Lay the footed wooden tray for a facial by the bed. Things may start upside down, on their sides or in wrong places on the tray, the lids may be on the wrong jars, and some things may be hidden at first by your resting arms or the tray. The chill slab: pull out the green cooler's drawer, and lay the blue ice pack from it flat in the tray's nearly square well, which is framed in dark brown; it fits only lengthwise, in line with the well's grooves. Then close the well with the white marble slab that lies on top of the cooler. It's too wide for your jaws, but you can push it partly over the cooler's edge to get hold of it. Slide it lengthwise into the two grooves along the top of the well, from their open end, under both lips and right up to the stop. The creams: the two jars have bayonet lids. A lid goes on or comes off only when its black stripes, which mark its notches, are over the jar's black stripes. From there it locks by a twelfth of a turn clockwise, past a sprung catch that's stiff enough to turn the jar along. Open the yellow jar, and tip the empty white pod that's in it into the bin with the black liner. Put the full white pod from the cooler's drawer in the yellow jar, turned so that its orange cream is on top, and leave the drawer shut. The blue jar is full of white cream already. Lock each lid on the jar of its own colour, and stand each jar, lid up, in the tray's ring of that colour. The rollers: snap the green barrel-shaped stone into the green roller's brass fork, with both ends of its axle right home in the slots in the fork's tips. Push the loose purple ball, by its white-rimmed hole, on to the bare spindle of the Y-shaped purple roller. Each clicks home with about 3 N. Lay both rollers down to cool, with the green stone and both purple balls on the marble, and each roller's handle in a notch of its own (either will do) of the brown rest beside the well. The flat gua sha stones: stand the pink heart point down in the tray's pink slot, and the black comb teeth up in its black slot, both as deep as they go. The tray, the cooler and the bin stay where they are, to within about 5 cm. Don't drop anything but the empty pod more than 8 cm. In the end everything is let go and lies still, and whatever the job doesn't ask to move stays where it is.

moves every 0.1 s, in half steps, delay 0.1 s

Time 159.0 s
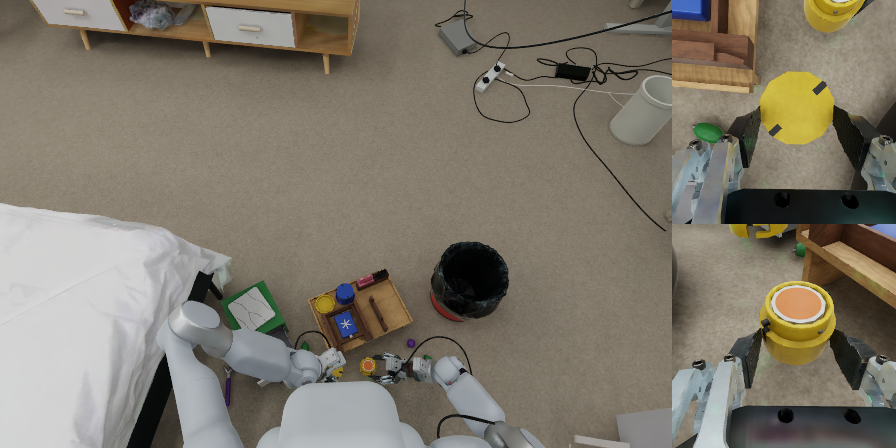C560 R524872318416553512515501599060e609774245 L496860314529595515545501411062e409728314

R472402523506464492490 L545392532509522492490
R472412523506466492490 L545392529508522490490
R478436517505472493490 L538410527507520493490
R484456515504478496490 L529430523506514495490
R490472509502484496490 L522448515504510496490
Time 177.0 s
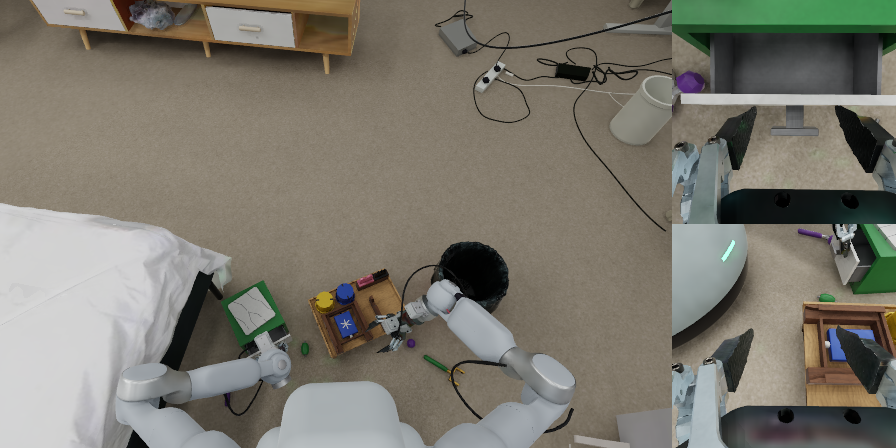C560 R525834330430565471460498592076e619747281 L437868333480591536587500549072e383748279

L485498528
L489500518
L489498518
L489498518
L489496518
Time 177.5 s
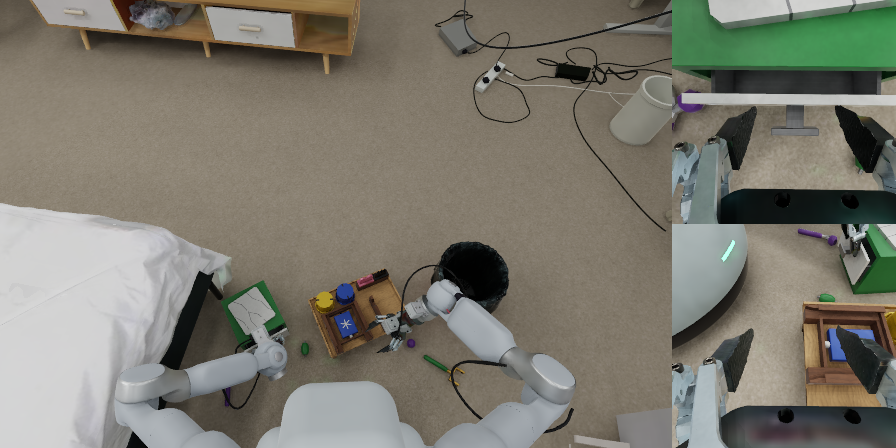C560 R525834330430565471460498592076e619747281 L434868339480591537587500549072e382748279

L489496518
L491496517
L494496514
L497498508
L497498506
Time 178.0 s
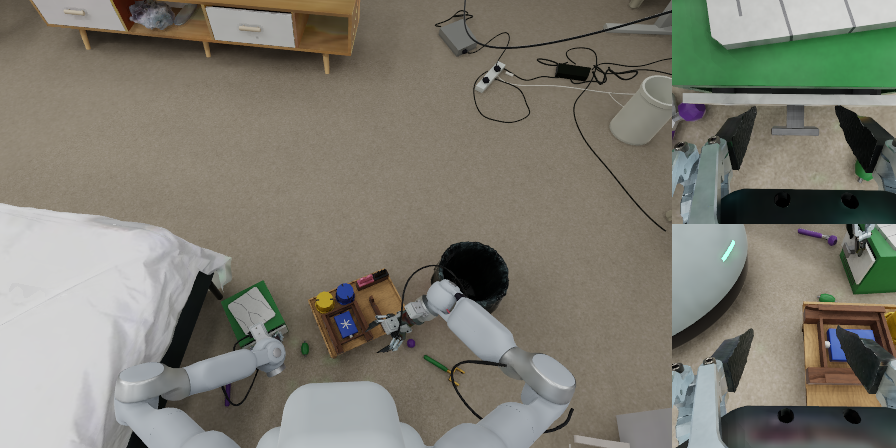C560 R525834330430565471460498592076e619747281 L432868341480591537587500549072e382748279

L498498504
L498498504
L498498504
L498498504
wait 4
L498500504
L497500506
L497500506
L497498506
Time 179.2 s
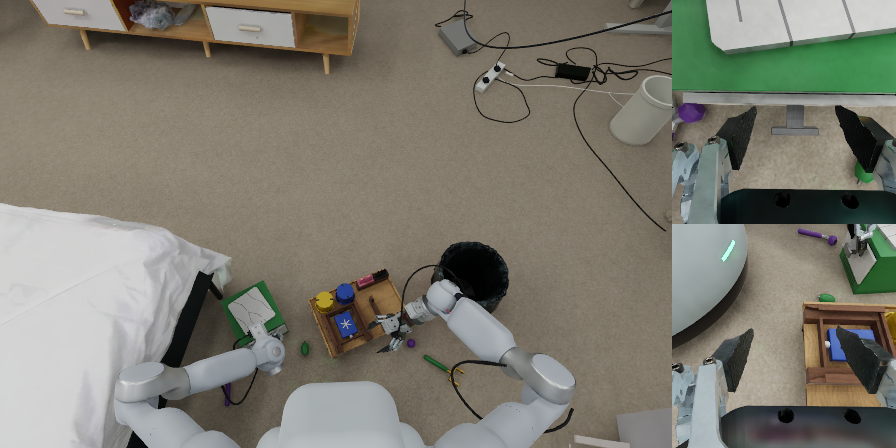C560 R525834330430565471460498592076e619747281 L432868342480591537587500549072e382747279

L501474499
L506448492
L503420506499502499500
L496408520496502498500
L481432544497500497500
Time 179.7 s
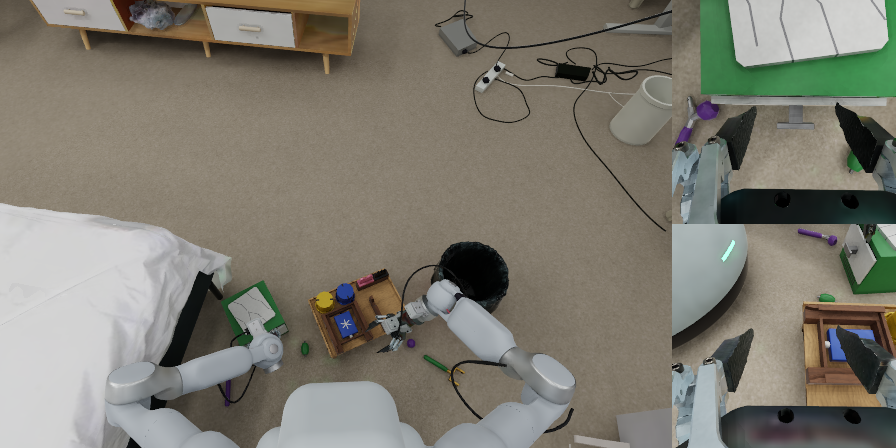C560 R525834330430565471460498592076e619747281 L431857343479591535587501550072e379743278

L476466557496502496500e492490494
L465486556494500497500e497500497
L461492558494498497500
L461496558494498497500
L463494563496498498500
